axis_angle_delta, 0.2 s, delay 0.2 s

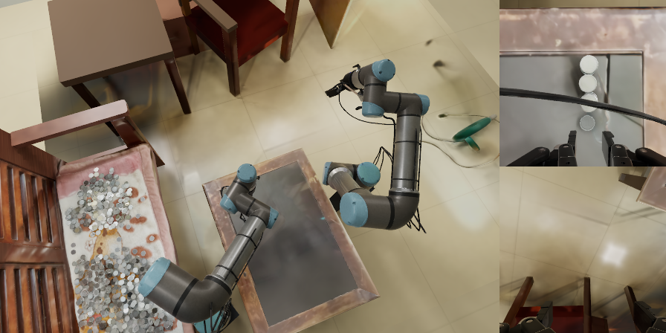R 373 -540 438, 50 -3 -86, 2 100 -3, 87. L 304 22 163, 0 0 -100, 94 -34 0, 32. Camera 6 259 1505, 28 -24 -93, -64 -76 0

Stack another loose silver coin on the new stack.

right gripper: 8.7
left position: 0.7 0.3 0.1; rotation: -0.10 -0.04 0.99 1.3; gripper: 3.2
